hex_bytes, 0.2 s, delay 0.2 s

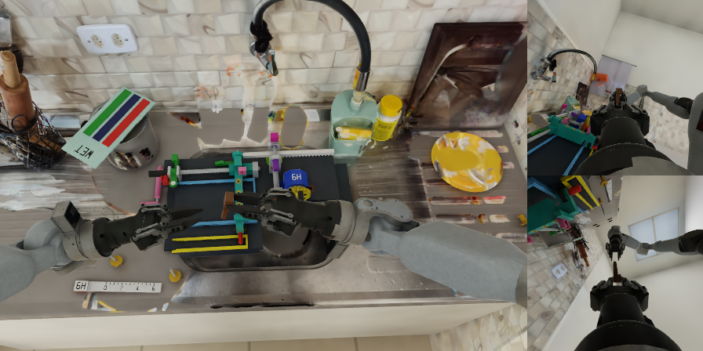R -55 650 303, -96 -26 6, 3 -34 -94, 23. L -123 688 295, 96 -23 13, 4 -34 -94, 22. Camera 952, 0 88 48, 100 0 0

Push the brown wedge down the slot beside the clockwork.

800800800800800800FFF80C7F98627FF803805C94
